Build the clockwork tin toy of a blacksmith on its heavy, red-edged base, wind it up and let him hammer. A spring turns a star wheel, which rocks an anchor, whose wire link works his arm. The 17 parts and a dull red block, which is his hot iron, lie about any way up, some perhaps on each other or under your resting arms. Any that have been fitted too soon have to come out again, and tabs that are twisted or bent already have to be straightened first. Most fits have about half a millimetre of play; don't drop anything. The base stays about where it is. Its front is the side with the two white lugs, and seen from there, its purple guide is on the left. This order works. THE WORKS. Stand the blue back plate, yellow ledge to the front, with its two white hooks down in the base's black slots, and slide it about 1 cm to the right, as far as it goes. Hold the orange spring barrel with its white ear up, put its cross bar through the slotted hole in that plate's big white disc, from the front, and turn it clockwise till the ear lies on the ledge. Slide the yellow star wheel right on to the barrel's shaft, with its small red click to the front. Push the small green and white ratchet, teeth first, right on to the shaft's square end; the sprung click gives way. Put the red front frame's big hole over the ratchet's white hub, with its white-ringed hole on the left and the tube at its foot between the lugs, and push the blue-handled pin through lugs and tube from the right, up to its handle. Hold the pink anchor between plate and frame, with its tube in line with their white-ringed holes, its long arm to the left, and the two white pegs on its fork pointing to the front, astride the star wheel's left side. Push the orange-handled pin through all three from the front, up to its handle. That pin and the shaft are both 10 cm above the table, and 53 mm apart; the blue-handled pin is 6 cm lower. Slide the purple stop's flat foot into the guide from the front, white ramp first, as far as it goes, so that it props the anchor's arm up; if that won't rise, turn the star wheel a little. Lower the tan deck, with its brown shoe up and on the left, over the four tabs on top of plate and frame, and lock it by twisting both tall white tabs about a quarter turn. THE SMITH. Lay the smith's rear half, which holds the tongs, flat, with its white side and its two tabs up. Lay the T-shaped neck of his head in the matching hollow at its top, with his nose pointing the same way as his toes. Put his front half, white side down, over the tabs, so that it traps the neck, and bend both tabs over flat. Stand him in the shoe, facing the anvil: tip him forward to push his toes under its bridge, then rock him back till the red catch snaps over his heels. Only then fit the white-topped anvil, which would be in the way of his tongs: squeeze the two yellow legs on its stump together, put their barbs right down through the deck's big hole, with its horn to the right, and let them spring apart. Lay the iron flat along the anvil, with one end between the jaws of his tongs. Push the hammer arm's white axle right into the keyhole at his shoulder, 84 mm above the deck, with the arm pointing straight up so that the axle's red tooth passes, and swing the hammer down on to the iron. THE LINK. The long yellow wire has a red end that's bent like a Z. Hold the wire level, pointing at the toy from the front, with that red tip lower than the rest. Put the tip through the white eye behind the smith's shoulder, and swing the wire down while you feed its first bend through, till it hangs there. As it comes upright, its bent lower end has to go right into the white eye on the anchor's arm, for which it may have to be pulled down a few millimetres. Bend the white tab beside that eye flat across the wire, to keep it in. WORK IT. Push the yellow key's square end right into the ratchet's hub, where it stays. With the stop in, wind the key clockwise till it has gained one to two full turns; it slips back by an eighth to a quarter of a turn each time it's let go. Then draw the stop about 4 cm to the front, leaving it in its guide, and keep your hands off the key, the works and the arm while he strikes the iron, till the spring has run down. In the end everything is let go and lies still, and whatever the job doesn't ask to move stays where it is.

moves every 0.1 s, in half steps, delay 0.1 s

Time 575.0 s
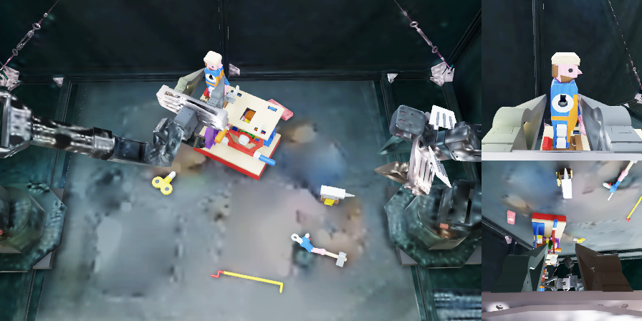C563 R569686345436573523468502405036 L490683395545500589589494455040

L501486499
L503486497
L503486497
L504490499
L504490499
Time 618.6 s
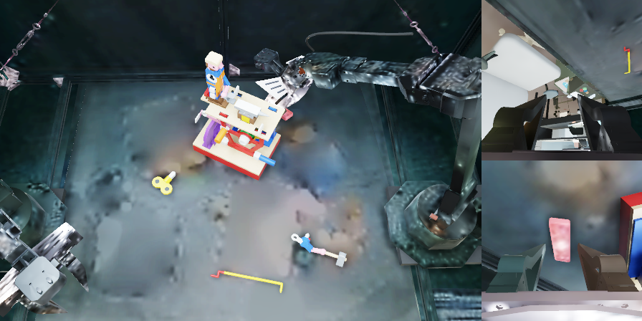C563 R529735410479596520431500428042 L436683279545579458564504577040

R497528503
R499530501
R499526501
R500520500
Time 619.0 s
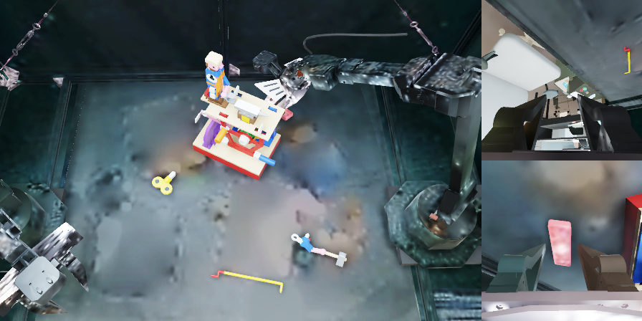C563 R528738411479596520431500428042 L436683279545579458564504577040

R501516499
R501514499
R501512499
R501512499
R501512499
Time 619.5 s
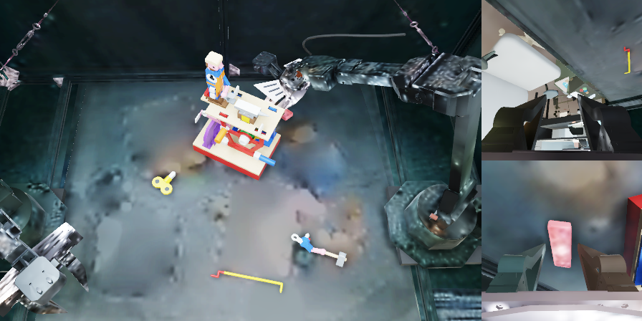C563 R528739411479596520431500428042 L436683279545579458564504577040

R503510497
R500506500
hold
hold
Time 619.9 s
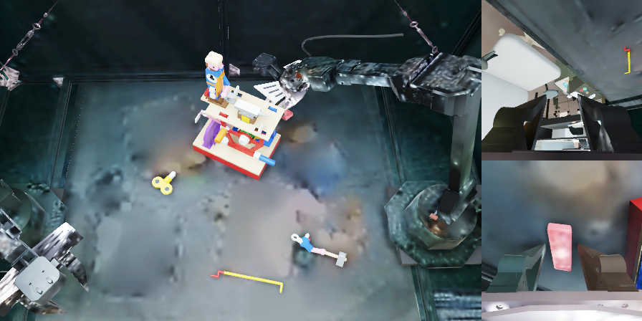C563 R528740411480596519431500428042 L436683279545579458564504577040

hold
R501502499500500497460
R501502499500500497460
R503502497499500499472
R500500497500500500482
